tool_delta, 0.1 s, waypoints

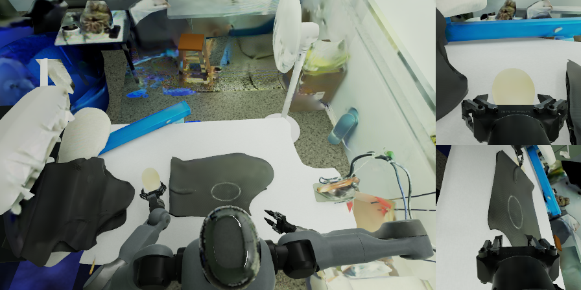R 229 1302 369, -62 51 60, -3 -78 63, 44. L -391 1396 574, -34 50 80, 92 0 39, 101. Camera 1412, -1 86 51, 100 1 0

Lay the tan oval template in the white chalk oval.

R500500500500500500501 L496502512500500499501
